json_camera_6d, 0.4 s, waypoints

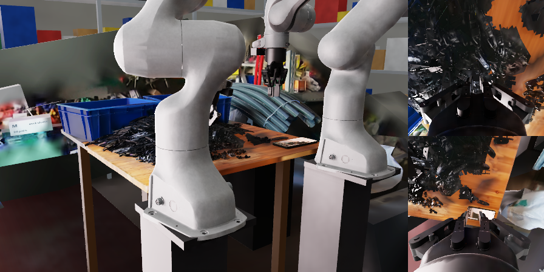R 258 -163 1344, 0 98 22, 72 -15 68, 30. L -2 -29 1349, -15 91 38, 71 37 -60, 18. Camera 337, 0 -97 -23
{"right": {"position": [0.258, -0.163, 1.344], "rotation": [-0.695, -0.156, 0.701, 0.719, -0.150, 0.679], "gripper": 0.030}, "left": {"position": [-0.002, -0.029, 1.349], "rotation": [0.688, -0.180, 0.703, 0.710, 0.368, -0.601], "gripper": 0.018}}

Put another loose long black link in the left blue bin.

{"right": {"position": [0.258, -0.162, 1.344], "rotation": [-0.692, -0.155, 0.705, 0.722, -0.148, 0.676], "gripper": 0.030}, "left": {"position": [0.002, -0.068, 1.336], "rotation": [0.687, -0.181, 0.704, 0.712, 0.362, -0.602], "gripper": 0.000}}
